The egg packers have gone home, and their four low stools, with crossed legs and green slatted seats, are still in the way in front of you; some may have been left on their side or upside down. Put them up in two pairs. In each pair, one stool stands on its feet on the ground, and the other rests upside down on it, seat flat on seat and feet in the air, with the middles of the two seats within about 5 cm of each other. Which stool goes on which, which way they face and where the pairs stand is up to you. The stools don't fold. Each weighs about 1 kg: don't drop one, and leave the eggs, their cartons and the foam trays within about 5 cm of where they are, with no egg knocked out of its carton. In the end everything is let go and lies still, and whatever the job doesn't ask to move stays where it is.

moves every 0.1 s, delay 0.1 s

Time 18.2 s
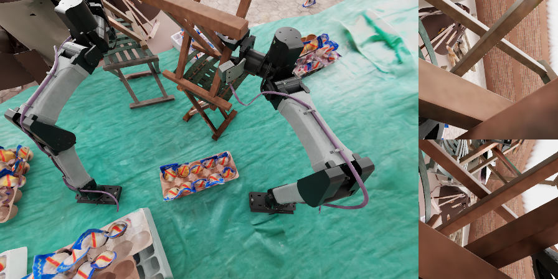C567 R506583365420504559489401493073 L401583417478507597511401510070

R496500504510498503490 L504490494510500498490
R495492501512497504490 L502481491512500497490
R495490500512497504490 L502483490510500498490
R495493500510497503490 L502485490508500499490
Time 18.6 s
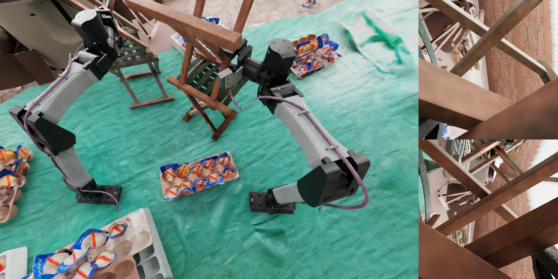C567 R507588367421504561489401493073 L402588418478505597509401508070

R495498501507497502490 L503492491505500500490
R495503501504497502490 L504497493503500500490
R495504501503497501490 L504498493
R495507502501498501490 L505502494500501502490
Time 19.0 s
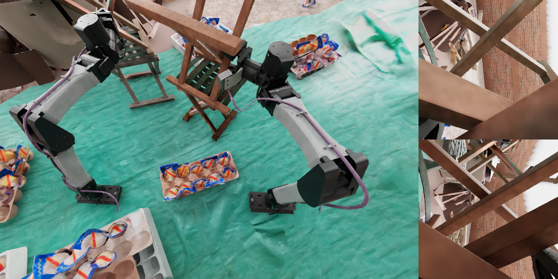C567 R507588367421502561490401490073 L402589418478504597507400505070

R495509502 L505505495498501502490
R495511503499498500490 L506508496497501502490
R495513503 L506510496497501502490
R495514503498498499490 L506513497496501502490
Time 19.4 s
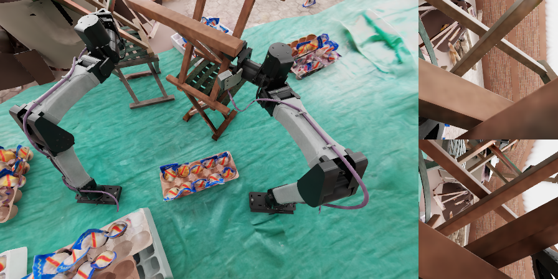C567 R507588367421501561491401490073 L402589418478503597507400505070

R495516503497498498490 L507516497495501502490
R495518504497498498490 L507519498494501502490
R495518504497498498490 L507519498494501502490
R495518504497498498490 L507519498494501502490
R495518503497498498490 L507519498494501502490
R496518504497498498490 L507519498494501502490
R496518503497498498490 L507518498494501502490
R496518503497498498490 L506518499494501502490
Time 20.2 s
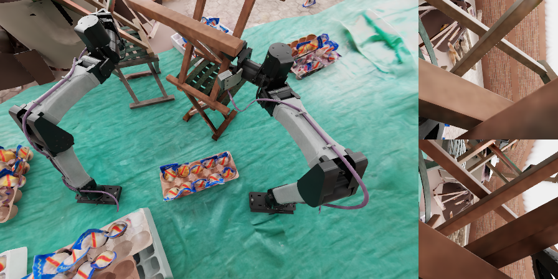C567 R507588367421501561491401491073 L402589418478503598508400505070

R495517503497498498490 L506517500494501502490
R495517503497498498490 L505517500494501502490
R496516504497499497490 L505517501494501502490
R496516504497499497490 L505517501494501502490
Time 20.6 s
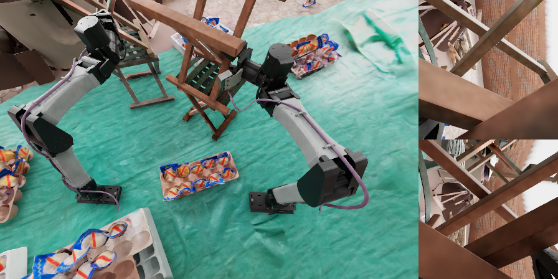C567 R507588367421501561492401490073 L402589417478503598508400505070

R496516504497499497490 L505516501494500501490
R497516504497499497490 L505516501494500501490
R497516504497500497490 L504516501495500501490
R498516504496500497490 L504516501495501501490
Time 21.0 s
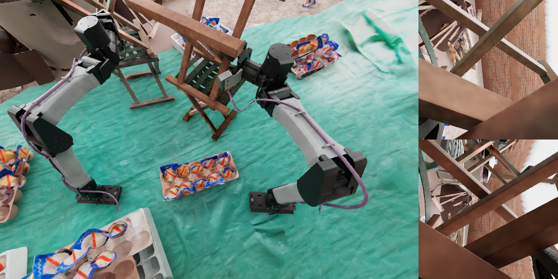C567 R506588366420500560492401489073 L402589417478503598508400505070

R498516504496500497490 L504515501495501501490
R498516504496500497490 L504515501495500501490
R498516504496500497490 L503515503495500501490
R498516504496501497490 L500516505496500502490
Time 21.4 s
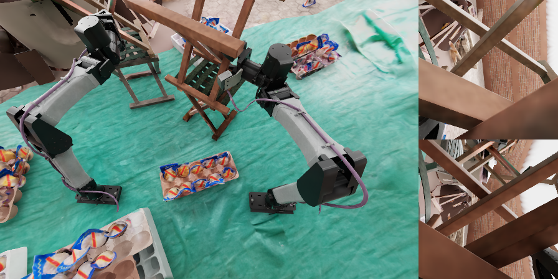C567 R506588366420500560492401489073 L404589416478504598507400506070

R498516504496501497490 L499514506497501501490
R498516504496501497490 L499514506497501501490
R498516504496501497490 L499513506497501501490
R498516504496501497490 L499513506497501501490
R498516504496501497490 L500513506497501501490
R498516504496501497490 L500513506497501501490
R498516504496501497490 L500513505497501501490
R498516504496501497490 L500512505497501501490
R498516504496501497490 L500512505497501501490
R498516504496501497490 L500512505497501501490
R498516504496501497490 L502512505497501501490
R498516504496501497490 L503511504497501501490
R498516504496501497490 L503511504497501501490
R498516504496501497490 L503511504497501501490
R498516504496501497490 L503511504497501501490
R498516504496501497490 L503511504497501501490
R498516504496501497490 L503511504
R498516504496501497490 L503511504
R498516504496501497490 L503511504497501501490
R498516504496501497490 L503511504
R499506502498500499519 L501503502499501501522
R500496500500500500519 L500496499500500500522
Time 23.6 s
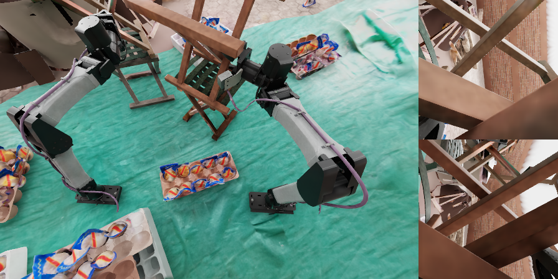C567 R506588366420500560492401489073 L404589416479504598507400506071

R500496500500500500517 L500496499500500500519
R502499499494500502500 L495485497503497503500
R504500499492501502500 L495485497503497505500
R504500500492501502500 L494485497502497506500
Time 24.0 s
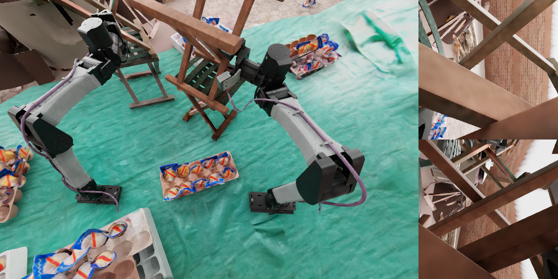C567 R505587367419497559490402482090 L405592417482507598502400508090

R504500499492501502500 L494485497502496506500
R504500499492501502500 L494485497502496506500
R504500499492501502500 L494485497502496506500
R504500499492501502500 L494485497503496506500
R504500499492501502500 L494485497503496506500
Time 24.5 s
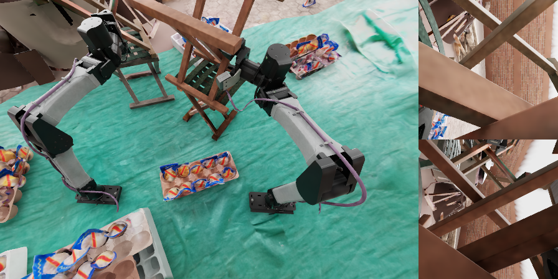C567 R505587367419498559490402483090 L405592416482508598503400509090

R503500499494501502500 L494486497503497505500
R503499499496500502500 L494487498503497504500
R503497499 L495487498503498502500
R502496498 L497488498504498500500
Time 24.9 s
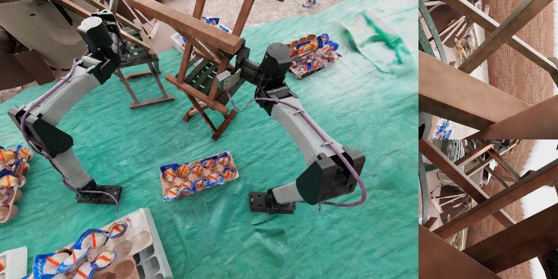C567 R505588367419501559491401489090 L404592416480508598508401510090

R500496498 L498488498504499499500
R500496498 L498488498504499498500
R500498499 L498489498504500498500
L498489498504500497500
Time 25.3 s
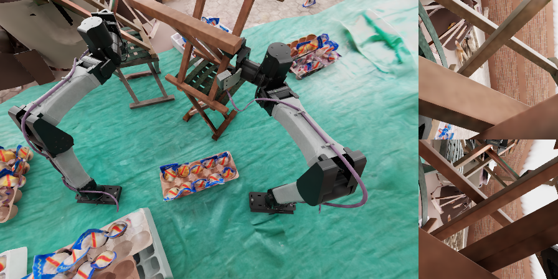C567 R505588366419500559492401489090 L404592416479508597510401510090

L499489498504500497500
L499489498504500497500
L499490498504500497500
L499491498503500498500
L499493498
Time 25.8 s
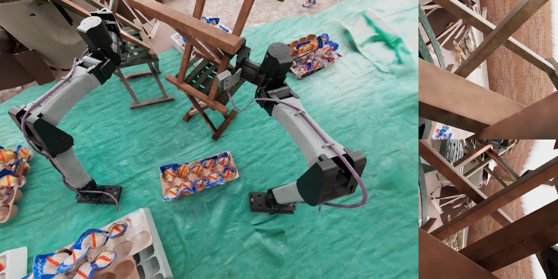C567 R505588366419500559492401489090 L404590416479506598509401508090

L499495498
L499495498
L499496498
L499496498
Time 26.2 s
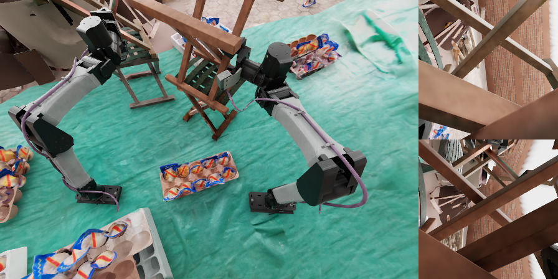C567 R505587366419500559492401489090 L404590416479506598508401507090

L499496498
L499496498
L499496498
L499496498
L499496498
L499496498
L499496498
L499497498
R510501493 L503497486
R520502486 L506497474
R531504478 L508498462
R532505474 L512499460
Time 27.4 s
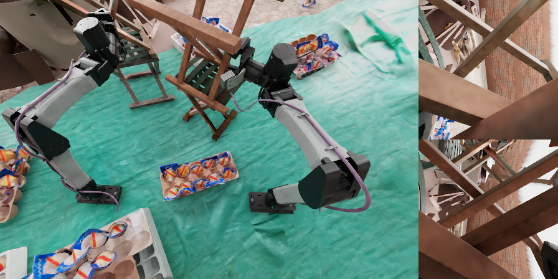C567 R512586363420499561492401487090 L404589410479506598508401508090

R526507476 L512502464
R513510484497497499500 L507506479
R509513488496497500500 L504510484
R509515490495498500500 L504511486
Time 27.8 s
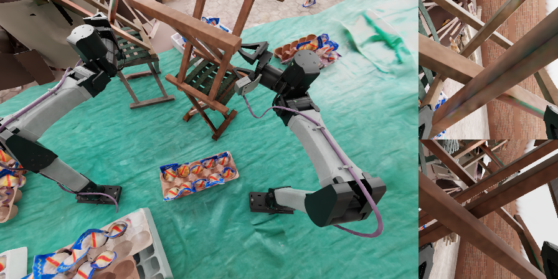C567 R519584357420497560492402484090 L407586401480504598507400505090

R511516490494498500500 L505512485
R511512491495499500500 L506508485
R507511491495498500500 L504507487
R506514493494498500500 L503508489
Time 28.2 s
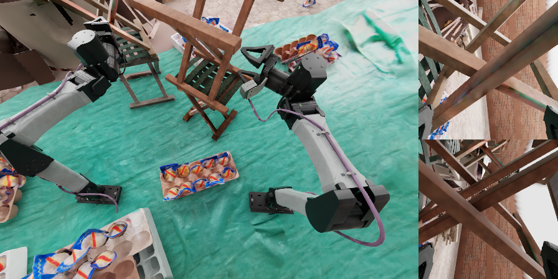C567 R523584354420496561492402483090 L408586396480504598507400505090

R505515494494498500500 L503510491
R506516495493499500500 L503511491
R506516495493499500500 L504511491
R504515496493499501500 L503510493
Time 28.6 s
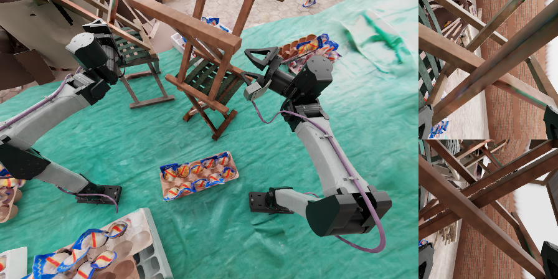C567 R526584352420496560491402483090 L409586393480504598507400505090

R501515498493499501500 L503509496
R499516500493499501500 L502510499
R499515501493499501500 L502511500
R499515501493499501500 L502511500
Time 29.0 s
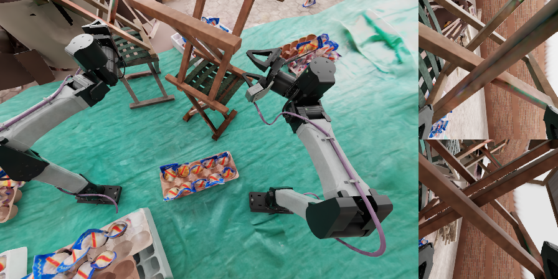C567 R526584351420497560491402483090 L409586392479503598507400505090

R499514501494499501500 L503511500
R499512501494499500500 L503510500
R499508501496499500500 L502506500
R500505501 L501504501
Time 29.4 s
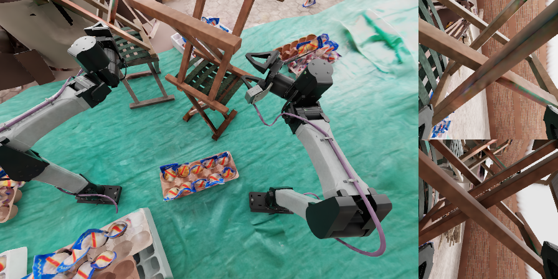C567 R526587351420499559492401487090 L409588392479504598507400506090

R500503501 L500503501
R500503501 L501503501
R500502502 L501503501
R500502502 L501502501
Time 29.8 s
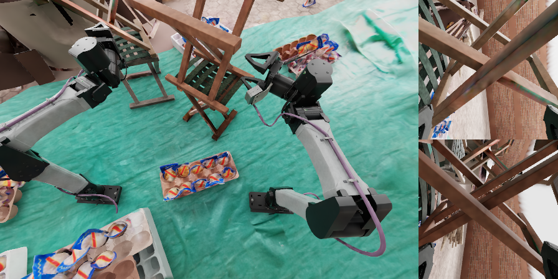C567 R526587351419499559492401488090 L409588392479504598507400506090

R500501501 L501502501
L501502501
L501502501
L501502501
L501502501
L501502501
L501502501
L501502501
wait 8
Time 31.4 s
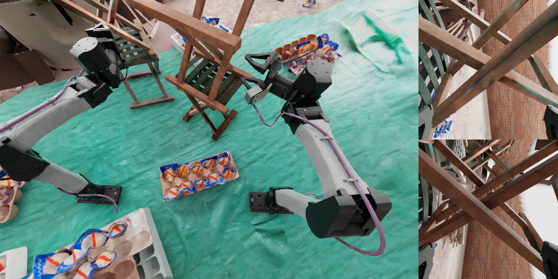C567 R526588351419500559492401488090 L410589392479505598508401506090

hold
hold
hold
hold
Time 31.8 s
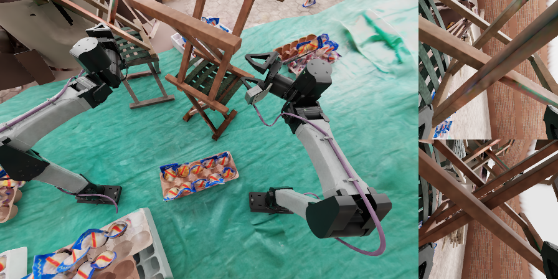C567 R526588351419500559492401488090 L410589392479505598508401506090

done
